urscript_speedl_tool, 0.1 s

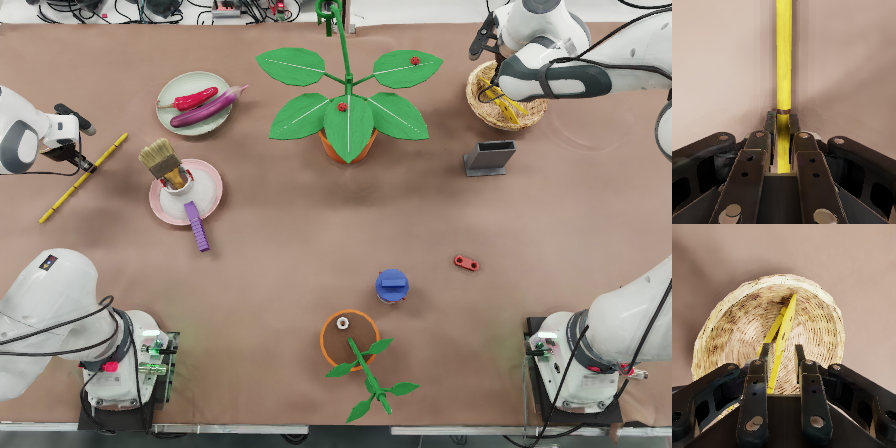R 440 920 773, 17 94 29, 47 -34 82, 24. L -707 1034 555, 4 100 8, 83 1 -56, 9. Camera 1053, -1 94 35, 100 1 0

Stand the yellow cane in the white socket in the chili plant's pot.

speedl(in_tool([0.000, 0.000, 0.000, 0.00, 0.00, 0.00]), a=5) # right
rq_move(185) # right
speedl(in_tool([0.014, -0.002, -0.113, 0.00, 0.00, -0.02]), a=5) # left
rq_move(254) # left
